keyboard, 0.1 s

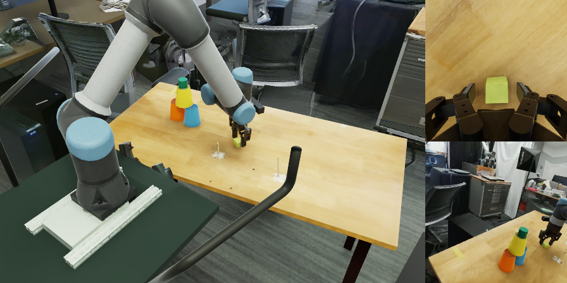R 108 880 1164, 0 100 0, 44 0 -90, 60. Camera 909, 0 61 79, 100 0 0

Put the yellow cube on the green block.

> x40
